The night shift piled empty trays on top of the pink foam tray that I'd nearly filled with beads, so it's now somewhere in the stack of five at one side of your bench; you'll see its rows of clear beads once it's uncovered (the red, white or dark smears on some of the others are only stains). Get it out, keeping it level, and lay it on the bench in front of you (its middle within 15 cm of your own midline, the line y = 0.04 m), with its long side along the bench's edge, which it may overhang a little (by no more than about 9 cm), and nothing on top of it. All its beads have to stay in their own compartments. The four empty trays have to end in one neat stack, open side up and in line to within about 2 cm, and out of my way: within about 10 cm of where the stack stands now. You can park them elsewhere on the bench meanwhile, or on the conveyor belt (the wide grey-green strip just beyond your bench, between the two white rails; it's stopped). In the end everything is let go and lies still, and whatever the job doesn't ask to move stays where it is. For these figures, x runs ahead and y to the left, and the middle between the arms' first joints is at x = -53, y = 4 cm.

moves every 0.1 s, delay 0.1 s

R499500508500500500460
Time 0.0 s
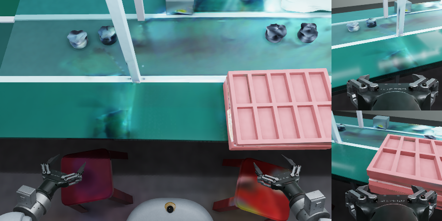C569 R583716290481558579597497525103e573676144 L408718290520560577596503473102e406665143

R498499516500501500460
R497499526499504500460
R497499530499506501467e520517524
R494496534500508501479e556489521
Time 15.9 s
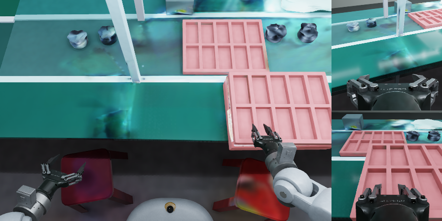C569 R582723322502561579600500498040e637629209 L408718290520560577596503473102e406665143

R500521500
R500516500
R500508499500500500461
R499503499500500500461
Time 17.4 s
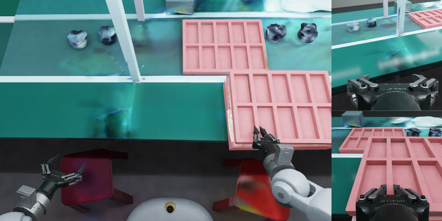C569 R582726322501562579600500498016e637630209 L408718290520560577596503473102e406665143

R501496502
R500497502
R499497502
R499498502
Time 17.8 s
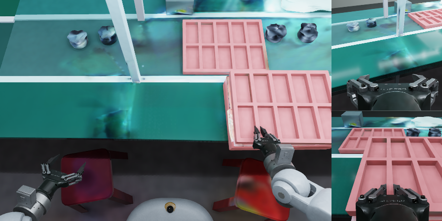C569 R582725322502562579600500498016e637630209 L408718290520560577596503473102e406665143

R499498501
hold
hold
hold
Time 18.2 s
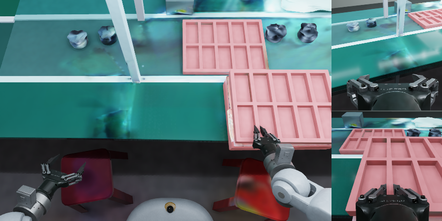C569 R582725322501561579600500498016e637630209 L408718290520560577596503473102e406665143

hold
R499494504
R497488507
R490488518
R485493527
R481497533
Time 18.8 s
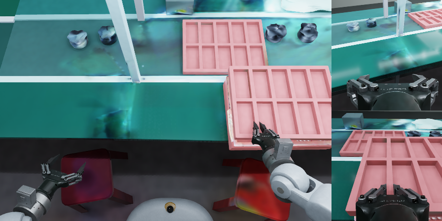C569 R580722326502562579600499498016e637633211 L408718290520560577596503473102e406665143

R483498534
R483499534
R483500534
R483501534
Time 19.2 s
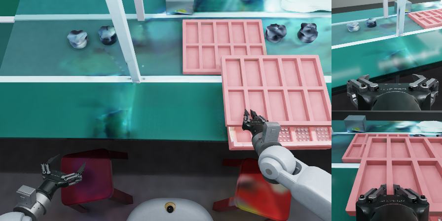C569 R573721339501562579600499499016e634648219 L408718290520560577596503473102e406665143

R483501533
R484501533e482535522
R483502533e480534522
R483503533
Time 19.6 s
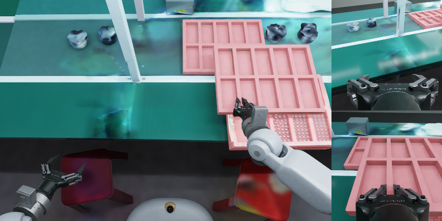C569 R566722352501561579600499499016e628660229 L408718290520560577596503473102e406665143

R483503533
R484502534
R483504532
R483505532
